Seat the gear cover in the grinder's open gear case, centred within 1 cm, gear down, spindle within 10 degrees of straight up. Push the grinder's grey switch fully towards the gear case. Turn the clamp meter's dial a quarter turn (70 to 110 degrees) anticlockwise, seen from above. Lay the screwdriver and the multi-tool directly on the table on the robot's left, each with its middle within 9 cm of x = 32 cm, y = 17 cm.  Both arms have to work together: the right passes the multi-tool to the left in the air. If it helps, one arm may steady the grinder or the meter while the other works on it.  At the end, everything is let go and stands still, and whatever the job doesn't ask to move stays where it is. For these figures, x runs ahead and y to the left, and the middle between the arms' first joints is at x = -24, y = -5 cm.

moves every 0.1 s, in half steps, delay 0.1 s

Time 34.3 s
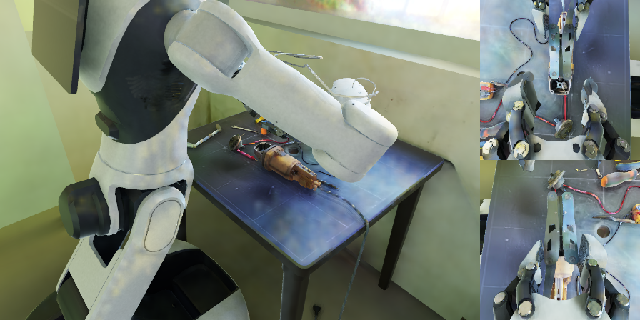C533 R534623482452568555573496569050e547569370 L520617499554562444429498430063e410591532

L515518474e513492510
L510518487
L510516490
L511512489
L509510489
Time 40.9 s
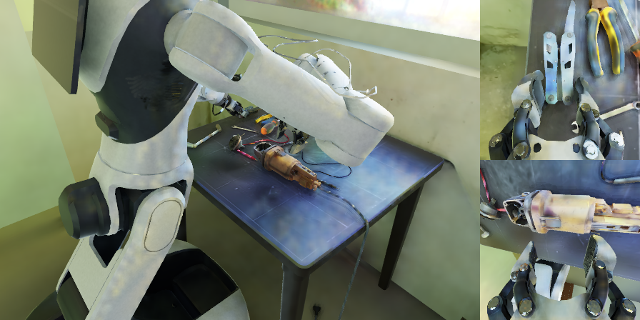C533 R539634473481597516565525428071e551570383 L500654576555564553569501427041e395596521

Re506488502 L501516498
Re507486500 L501516498
R504500498 L501512498
L501506498
hold
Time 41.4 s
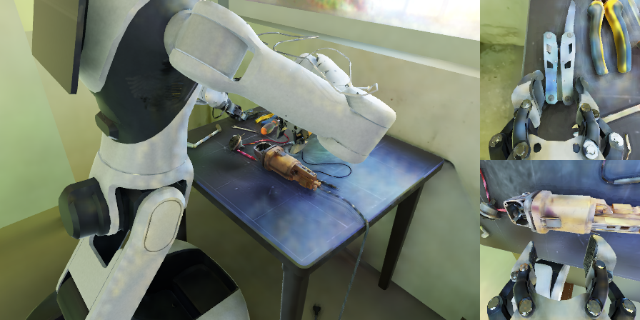C533 R539634473481597516565524428071e551568383 L500657576555564553569501427041e396596520

hold
hold
hold
hold
hold
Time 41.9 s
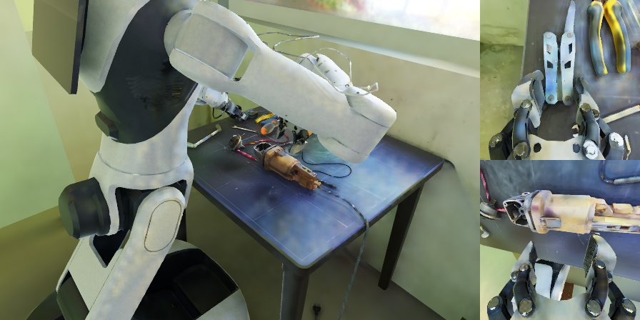C533 R538634473481597516564525428071e551568383 L500657576555564553569501427041e396596520

R502510501500500500460 L500502500500500500520
R502520501500498500460 L500502500500500500520
R498524503499496502460 L492472494499500502517
R496520502499498502461 L485444486
R498518503500498500473 L483428489
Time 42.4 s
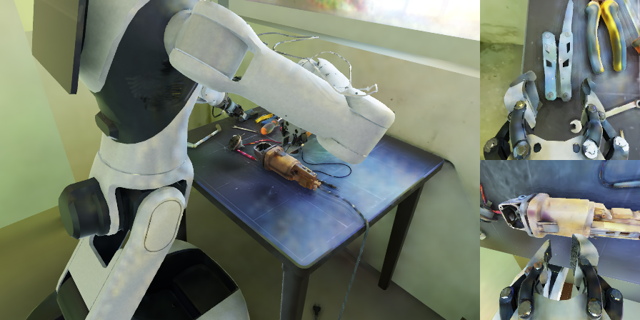C533 R539637474480597515565524428010e551569384 L499652575555565552569500427059e395596521

R496512502500498500491 L488456493
R495516504 L492468474494506511500
R496522505502498501500 L492466451486510522500
R496518502 L503464467491508511500
R495516504 L504466465490508513500
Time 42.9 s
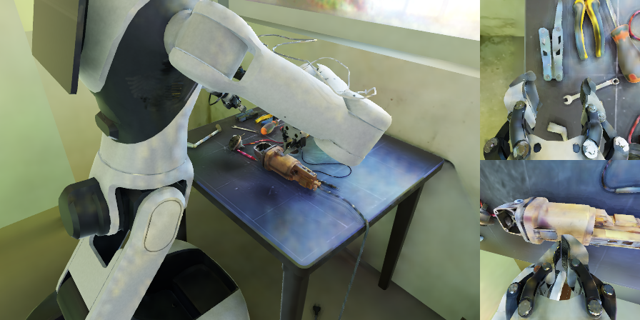C533 R539641474480597515566525429000e550571385 L498641568552572546565502424059e392592526

R492518507 L496470446482512524500
R492514504 L504468465490510513500
R491506506 L504470468491508511500
R491502508 L497476455485510519500
R492502507 L505470464488510516500
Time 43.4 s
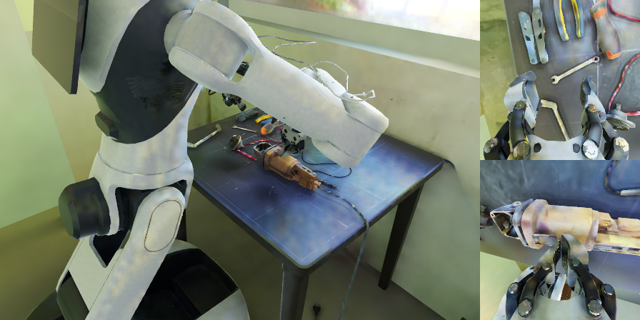C533 R538644475480597515566525429000e550572386 L496635556541586530558501418059e396589532

R494502505 L502476471490508513500
R494502505 L501480473493506510500e519474535
R494502505 L504484475494506508500e515470539
R495502504 L500486487497504508500
R495502504 L499490489497502508500
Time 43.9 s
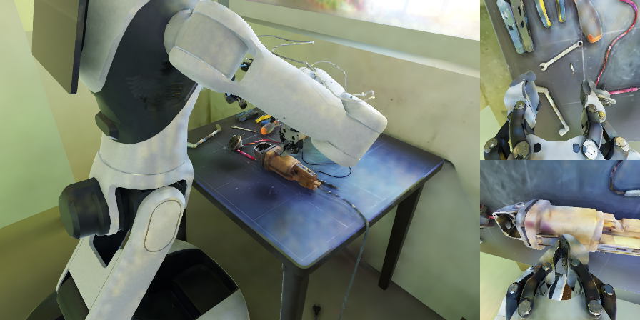C533 R538644476480597515566525429000e550573387 L497630549534591522553501415059e402585539

R495502504 L496492489495502506500e509474527
R495502504 L499492489496502505500e508468532
R494502501 L497492500499502504500
R492502504
R490502507
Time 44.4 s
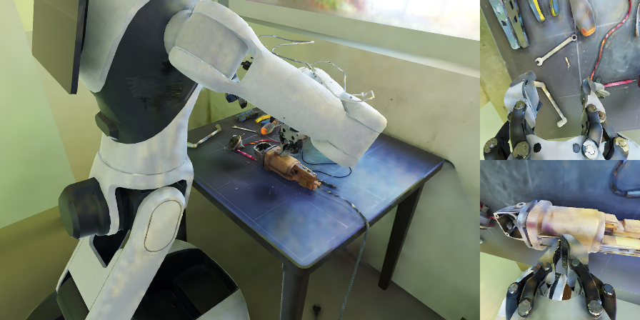C533 R537644477480597516566525429000e550573387 L497628547531593518551500414059e404580543

R492502504 Le498478519
R494502501 Le498478519
R494502501 L498500506
R494502501
R496502499 L501502496
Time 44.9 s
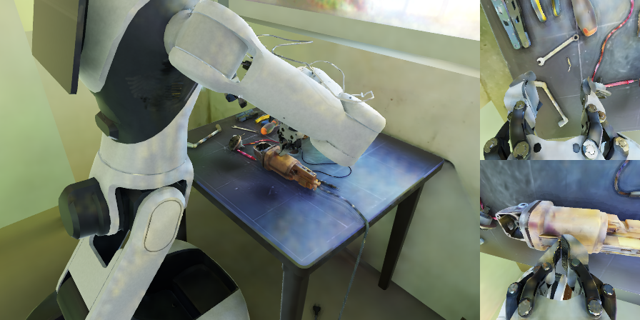C533 R537644478480597516566525429000e550573388 L497628547531593519551500414059e404579545

R496502499
R496502499
R496502499
R496502499
R496502499
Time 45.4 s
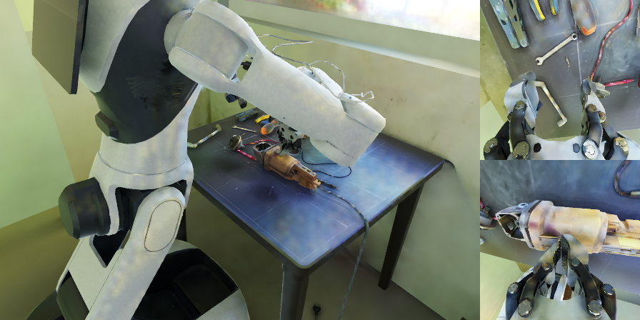C533 R537644478480597516566525429000e550573388 L497628547531593518551500414059e404578545

R496502499
R496502499
R496502499
R494492501 L495508471498510509522
R494480501 L489516441495520519523
R496480502 L496510452495518514514
R507460508 L500508454496518512500e527476521
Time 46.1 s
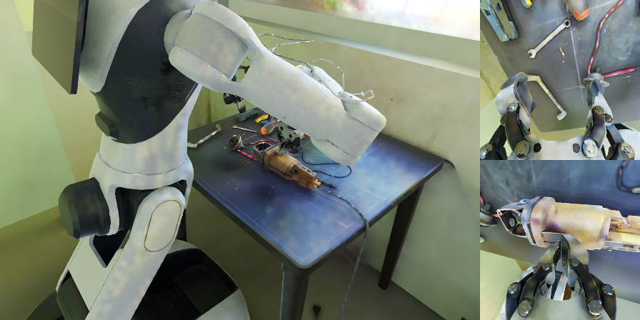C533 R536642478480597515566525429000e550572388 L495630540524596513543502410081e408577546

R511436511500500497500 L493514440494522518500e537470524
R512446514 L495510461497516513500
R520474536507500488500 L496508462497514510500
R526490558510500480500 L495510451496518515500
R527490563510500480500 L495510448496518515500e543470516
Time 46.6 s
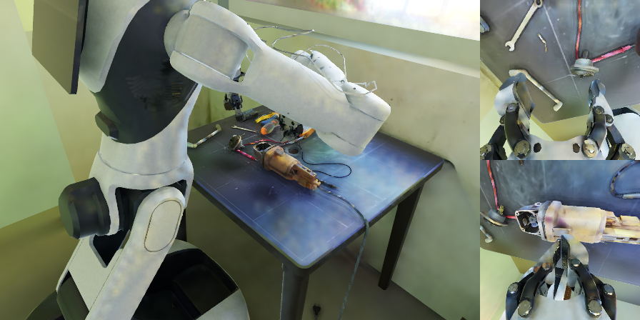C533 R540633484488598518568522430000e552569393 L494633528512599506528502404081e416573549

R528490562509500482500 L497510455497518513500
R531492564509500479500 L495512454496518515500
R530494566509500479500 L495512448495518516500e549476505
R530494566509500479500 L498504473498512509500
R532494567509502479500 L504500495
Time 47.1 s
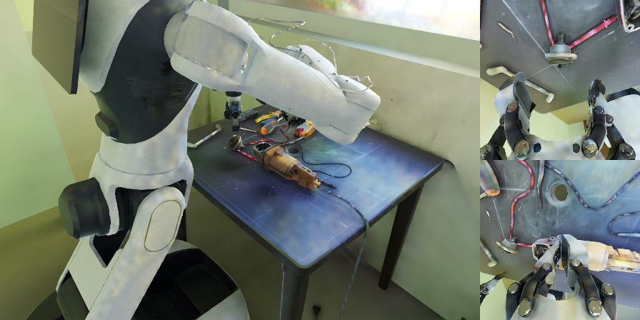C533 R547632501506597526571514431000e551570405 L493635518501600501515501401081e425567551

R530494566510502480500e483516545
R530494566510500480500e479520544 Le510470513
R526496565509500482500 Le513462515
R526496565509502482500 L501496508
R529496565507500480500
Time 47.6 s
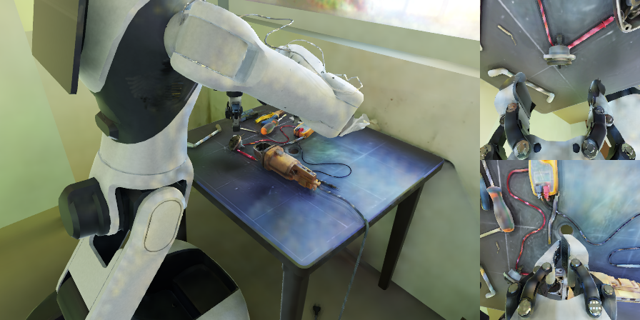C533 R555631517524591534572506431000e547573415 L493635518501600502514502401081e428563553

R516496538504500488500 L498502496
R506496512e491508508 Le508476509
R504496501e496508499 Le507476508
L501498506
hold
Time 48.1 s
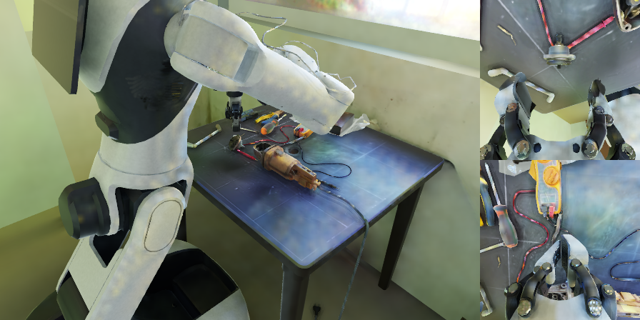C533 R557631522529589535573503431000e545574420 L493635518501600502514501401081e428561554

hold
R500496503
hold
hold
hold
